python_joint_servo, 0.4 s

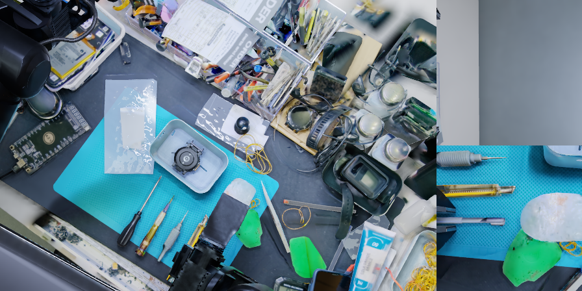R joints -19 -45 80 -121 -112 12 -80, 146 -91 16, 0 0 -100, 0 -100 0, 15. L joints 0 10 0 -117 10 43 -6, 558 228 230, 94 -15 -30, -15 -99 2, 107. Camera 214 -90 1010, 14 8 -99, 49 -87 0
right.servo_j([-0.330, -0.780, 1.401, -2.107, -1.957, 0.213, -1.390])
right.gripper.move(0.015)
left.servo_j([0.007, 0.167, 0.008, -2.038, 0.173, 0.744, -0.097])
left.gripper.move(0.107)

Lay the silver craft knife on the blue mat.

right.servo_j([-0.334, -0.789, 1.401, -2.136, -1.967, 0.205, -1.407])
right.gripper.move(0.016)
